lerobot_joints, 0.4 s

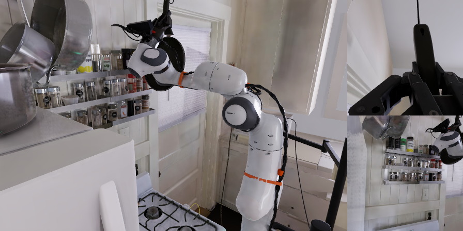R joints -4 2 12 -77 -140 94 -105, 541 -103 1012, 1 -65 76, -100 1 3, 26. Camera -179 746 837, 60 -75 -28, -78 -62 0
{"j1.pos": -4.0, "j2.pos": 2.1, "j3.pos": 11.9, "j4.pos": -77.4, "j5.pos": -139.7, "j6.pos": 93.8, "j7.pos": -104.7, "grip.pos": 29}

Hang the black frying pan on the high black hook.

{"j1.pos": -4.4, "j2.pos": 1.3, "j3.pos": 11.3, "j4.pos": -79.0, "j5.pos": -139.6, "j6.pos": 94.0, "j7.pos": -103.0, "grip.pos": 0}
